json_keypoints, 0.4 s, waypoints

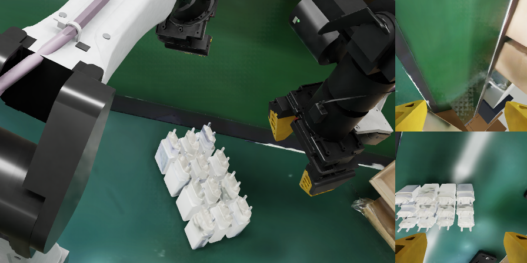R 190 -89 204, 2 -1 -100, -89 -45 -1, 65. L 376 53 233, 57 -43 -70, 78 1 63, 65. Camera -173 159 704, 58 -18 -79, 6 -96 27
{"right": {"points": [187.2, -87.4, 324.0, 227.7, -69.7, 204.6, 151.8, -107.7, 203.5]}, "left": {"points": [306.9, 104.4, 317.2, 408.7, 53.8, 259.8, 342.5, 52.8, 206.4]}}

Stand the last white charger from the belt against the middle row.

{"done": true}
